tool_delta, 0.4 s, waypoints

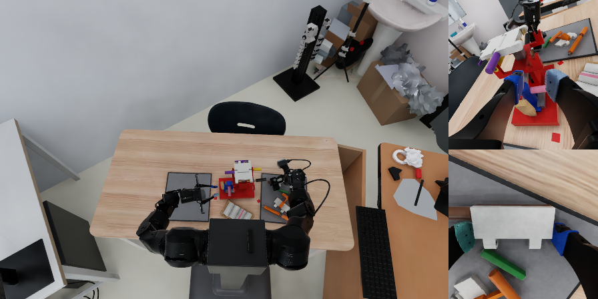R 266 1224 476, -7 96 27, 95 -1 30, 78. L -56 1088 382, 97 12 22, 16 40 -90, 24. Camera 1246, -2 88 47, 100 2 0

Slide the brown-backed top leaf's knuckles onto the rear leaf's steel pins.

R500501500500501500458 L500498499500500501501
